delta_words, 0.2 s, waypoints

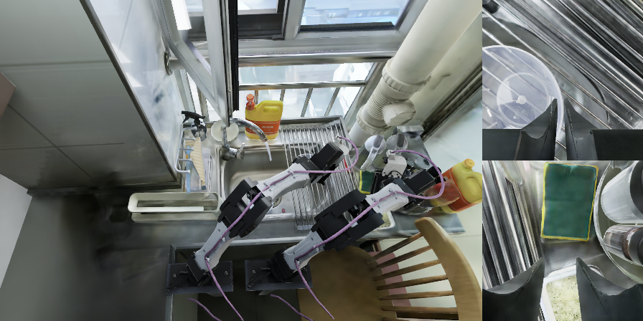R 492 895 392, 15 73 67, 98 -4 -17, 31. L 299 895 453, 51 73 46, 67 -1 -74, 6. Camera 982, 0 87 50, 100 0 0

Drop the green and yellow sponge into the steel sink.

R right 6 down 38 away 1 tipnear 2 tipleft 1 close 1 L right 9 down 4 away 14 tipaway 5 tipleft 2 close 6
